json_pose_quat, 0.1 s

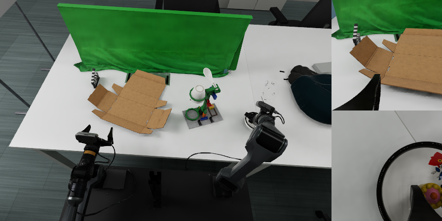R 344 -511 57, 44 -27 -86, -53 -85 0, 26. L 185 299 155, 97 0 -23, -2 -100 -8, 100. Camera -167 -20 934, 52 2 -85, 7 -100 2
{"right": {"position": [0.344, -0.511, 0.057], "rotation": [0.073, 0.927, -0.264, 0.258], "gripper": 0.026}, "left": {"position": [0.185, 0.299, 0.155], "rotation": [0.024, -0.782, 0.033, -0.621], "gripper": 0.100}}

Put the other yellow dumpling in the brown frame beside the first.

{"right": {"position": [0.350, -0.518, 0.096], "rotation": [0.088, 0.923, -0.256, 0.273], "gripper": 0.020}}
